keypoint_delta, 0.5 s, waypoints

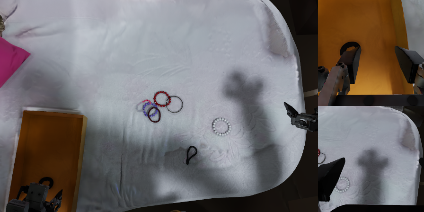R 378 806 313, -25 57 78, 95 1 30, 98. L -323 1019 94, 9 83 55, 97 4 -22, 50. Camera 1104, 0 94 34, 100 0 0

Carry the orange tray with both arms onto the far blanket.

L568503491485497516473497495
